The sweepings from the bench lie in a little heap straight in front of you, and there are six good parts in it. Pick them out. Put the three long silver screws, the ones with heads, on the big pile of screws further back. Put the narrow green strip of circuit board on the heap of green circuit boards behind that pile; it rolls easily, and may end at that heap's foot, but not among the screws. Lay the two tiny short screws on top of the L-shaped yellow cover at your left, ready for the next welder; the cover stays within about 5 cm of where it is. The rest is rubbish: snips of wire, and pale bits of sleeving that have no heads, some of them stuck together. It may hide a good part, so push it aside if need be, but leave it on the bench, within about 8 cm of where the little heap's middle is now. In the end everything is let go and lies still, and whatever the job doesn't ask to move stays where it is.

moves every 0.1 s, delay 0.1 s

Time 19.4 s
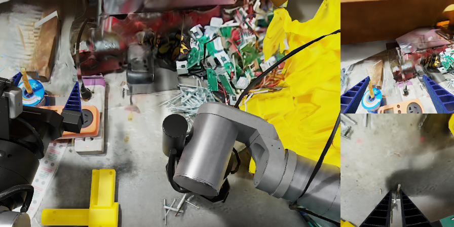C569 R514708284500600501588500453019e573634261 L448661329516526595599502483104e431656198

R500500499499500500481
R500496500499500500489
R500491501500500500489
R500490501501500501489e505487509
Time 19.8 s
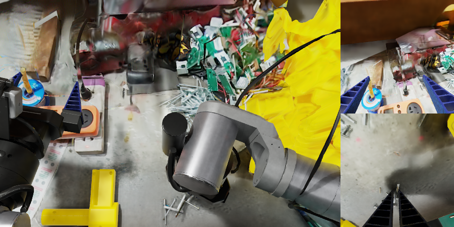C569 R514707284500600500588500453012e573633261 L448661329516526595599502483104e431656198

R500491501e506485510
R501495501
hold
hold
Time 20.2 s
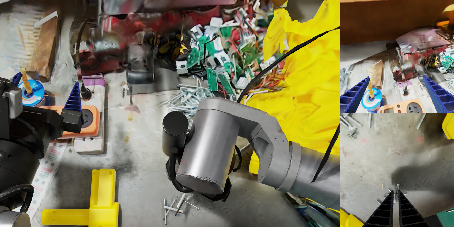C569 R513704284499600501588501453012e574630264 L448661329516526595599502483104e431656198

hold
R495500504
R489500508
R480500514
R475500518
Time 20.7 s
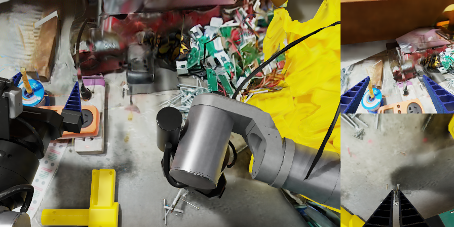C569 R510704286499600501588501453012e571629265 L448661329516526595599502483104e431656198

R480504515e475492510
R487508511e483494506
R495510505
R499508501
